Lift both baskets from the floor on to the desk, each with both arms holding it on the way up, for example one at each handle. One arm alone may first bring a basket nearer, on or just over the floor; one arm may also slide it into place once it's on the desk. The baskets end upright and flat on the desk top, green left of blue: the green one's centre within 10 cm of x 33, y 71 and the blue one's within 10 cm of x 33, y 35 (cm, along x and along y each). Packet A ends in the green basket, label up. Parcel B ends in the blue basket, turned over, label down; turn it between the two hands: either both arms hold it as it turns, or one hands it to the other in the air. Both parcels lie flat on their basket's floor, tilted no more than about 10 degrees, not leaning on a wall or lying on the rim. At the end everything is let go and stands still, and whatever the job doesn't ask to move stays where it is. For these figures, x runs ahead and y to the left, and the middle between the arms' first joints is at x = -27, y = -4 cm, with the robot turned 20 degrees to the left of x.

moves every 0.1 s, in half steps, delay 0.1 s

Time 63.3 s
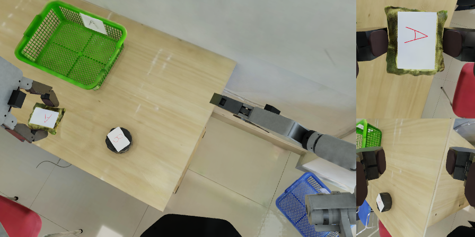C572 R530713327445564554567572483101e613719252 L394709321523597497484501401061e356655268

L514508550502464501490e512500507
L517508559502456501490e515500507
L516508566502450501490e518498509
L516510574502448501490e521500509
L515510578503444500490e523500510
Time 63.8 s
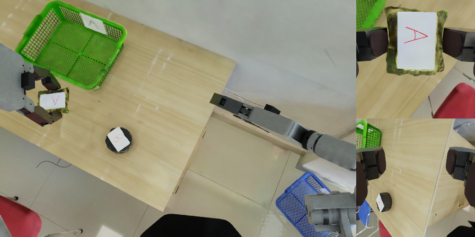C572 R530713327445564554567572483101e613719252 L398711337522597508524502403061e359655270

L514508582504442498490e520502511
L510506584505440497490e521502509
L508504583505440497490e521502509
L507502582507444495490e523500510
L505498581508446493490e521502509
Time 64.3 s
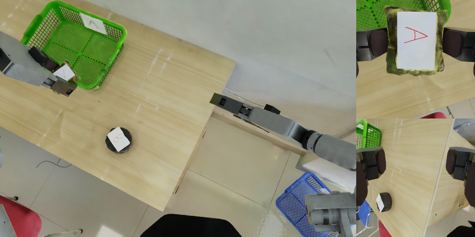C572 R530713327445564554567572483101e613719252 L401712360516596523573504431061e365655273

L504498575508450493490e519502508
L504496569508454493490e519502508
L501494560508460493490e515504507
L500494551508466493490e512504504
L501496541507474495490e509504505
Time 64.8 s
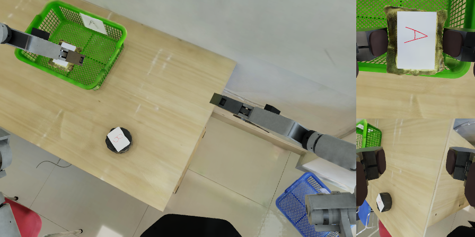C572 R530713327445564554567572483101e613719252 L402710378510593536594502467061e370655275

L499498530504482495490e508502503
L501498518502488497490e504502501
L501498506e500502500
hold
hold
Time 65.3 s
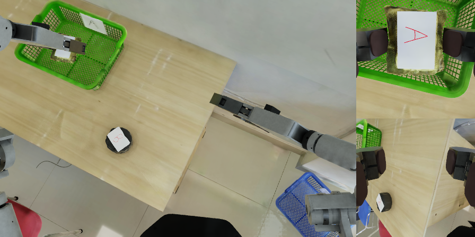C572 R530713327445564554567572483101e613719252 L402710382509592539597501476061e372658276

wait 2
L506556515497502500490e508526509
L514662534490508503490e524572524
L513690528486508504490e531582525
L505606509490502503490e520544513
L502526501
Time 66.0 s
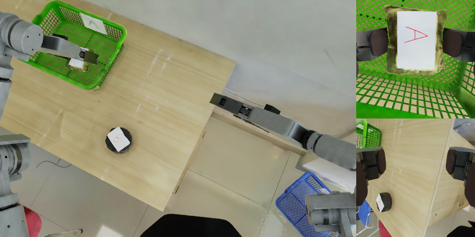C572 R530713327445564554567572483101e613719252 L403738387508594532596501473061e375667279

hold
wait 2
L502504501
L502506501
L500506500
L500506500
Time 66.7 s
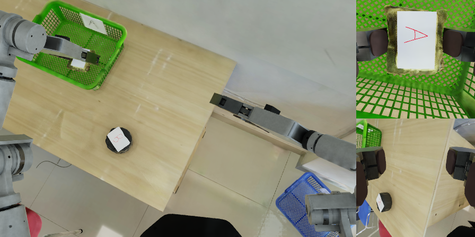C572 R530713327445564554567572483101e613719252 L404739387508594533596501473061e376668279

L500506500
L502506501
L502506501
L499504502
L499504502
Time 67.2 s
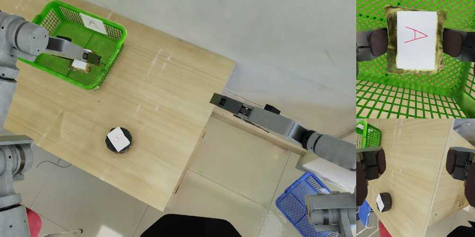C572 R530713327445564554567572483101e613719252 L404740387508594533596501473061e376669279

L500506500
L500506500
L502506501
L500504500
L500504500
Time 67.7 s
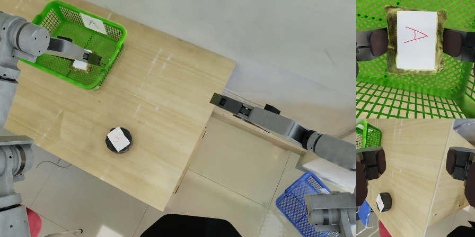C572 R530713327445564554567572483101e613719252 L404741388508594533596501472061e376669279

L500502500500502500540
L500500500500502500540
L500498500500500500532
L500498500500500500509
L500498500
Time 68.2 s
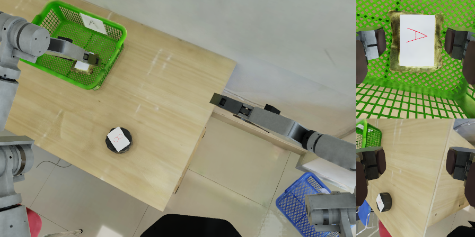C572 R530713327445564554567572483101e613719252 L404741388508594533596501472102e376670279

L500498500
hold
hold
hold
hold
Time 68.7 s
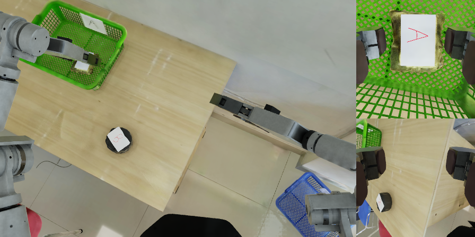C572 R530713327445564554567572483101e613719252 L404742388508594533596501472102e376670279

hold
hold
hold
hold
hold
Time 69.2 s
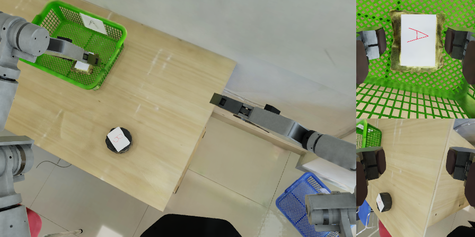C572 R530713327445564554567572483101e613719252 L404742388508594533596501472101e375667279

L497456495503500500500e491480495
L489364476507498498500e487434484
L482298458510498497500e486400473
L486328463510500497500e491412475
L492420484e497458488
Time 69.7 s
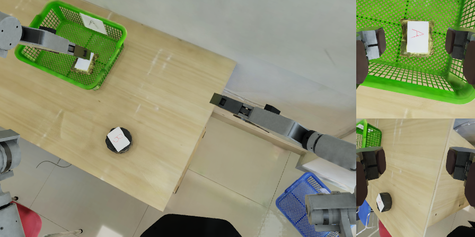C572 R530713327445564554567572483101e613719252 L402709381510592538596501472100e373657276

L498482496
hold
hold
hold
hold
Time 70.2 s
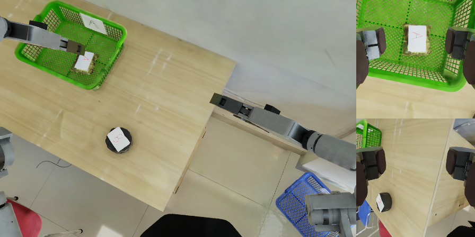C572 R530713327445564554567572483101e613719252 L402707381510592538596501472102e373653275

hold
hold
hold
hold
hold
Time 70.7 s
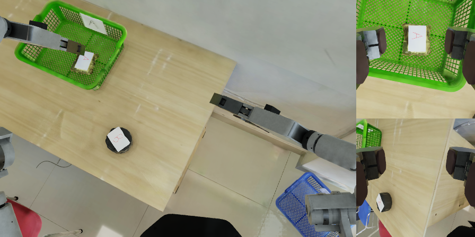C572 R530713327445564554567572483101e613719252 L402707380510592538596501472102e373653275

hold
hold
hold
hold
hold
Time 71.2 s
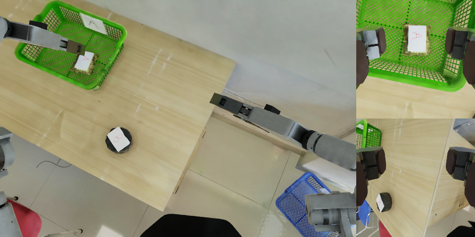C572 R530713327445564554567572483101e613719252 L402707380510592538596501472100e373653275

hold
hold
hold
hold
hold
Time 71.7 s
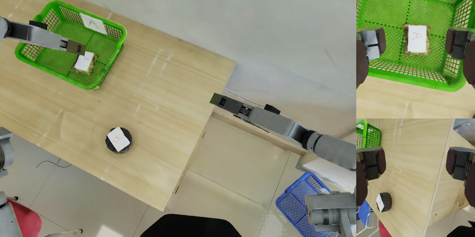C572 R530713327445564554567572483101e613719252 L402707380510592538596501472101e373653275

hold
hold
hold
hold
hold
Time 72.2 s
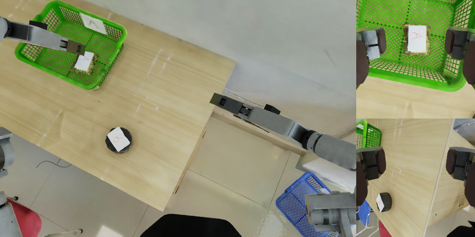C572 R530713327445564554567572483101e613719252 L402707380510592538596501472101e373653275

hold
hold
hold
hold
hold
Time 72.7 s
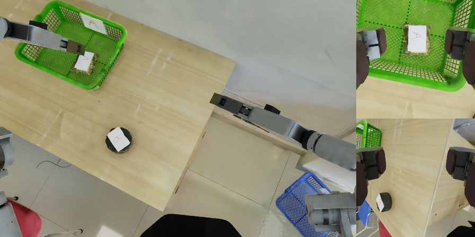C572 R530713327445564554567572483101e613719252 L402707380510592538596501472102e373653275

hold
hold
hold
hold
hold
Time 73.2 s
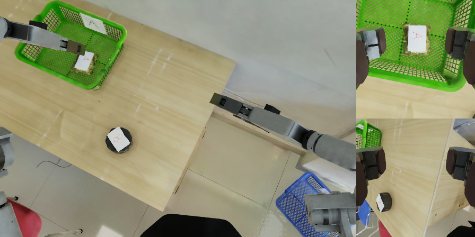C572 R530713327445564554567572483101e613719252 L402707380510592538596501472100e373653275

hold
hold
hold
hold
hold
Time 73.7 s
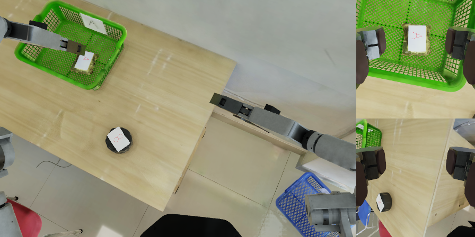C572 R530713327445564554567572483101e613719252 L402707380510592538596501472101e373653275

hold
hold
hold
hold
hold
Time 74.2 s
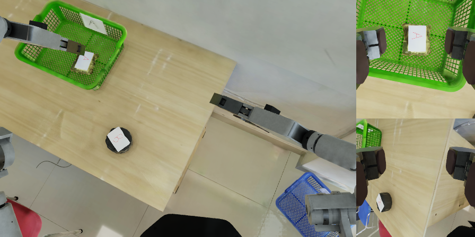C572 R530713327445564554567572483101e614720251 L402707380510592538596501472102e373653275

R507520508497502500500e508510493
R525576530490508497500e526530480
R554658551481518492500e548550462
R589742555472526488500e567570441
R625822538464530481500e582578419
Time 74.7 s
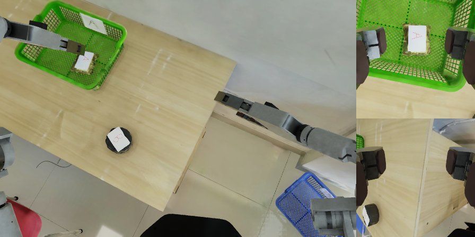C572 R543751338456575550567564463101e624729243 L402707380510592538596501472101e373653275

R585710511477518487500e551546449
R612740481474518482500e552546437
R675852447464526474500e573558405
R634758443472520480500e554542428
R647748402473516479500e552532424
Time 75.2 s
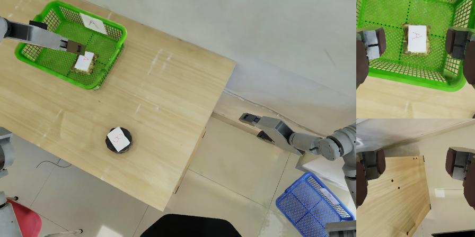C572 R575819331479591536567540437101e639742224 L402707380510592538596501472101e373653275

R602670433486510486500e536522445
R661730367475514477500e548524423
R604650414486508486500e530514452
R655688352477510477500e538514433
R681706317477510474500e544512422
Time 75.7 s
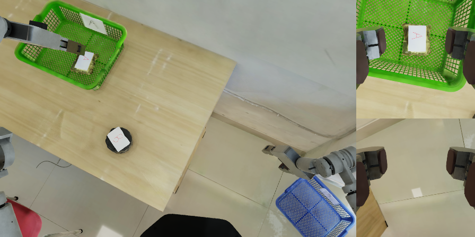C572 R611869301498598520565517426101e649746209 L402707380510592538596501472101e373653275

R631642357481506482500e531506445
R593588392487502487500e520502462
R576568417490502490500e515502471
R548540443492502494500e508502483
R509508489
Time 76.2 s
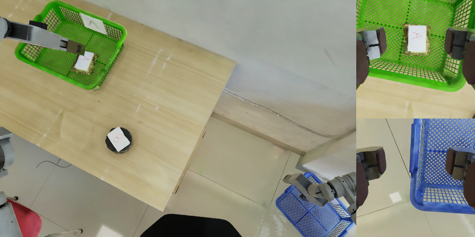C572 R632889278509599510564502423101e654747199 L402707380510592538596501472102e373653275

hold
hold
hold
hold
hold
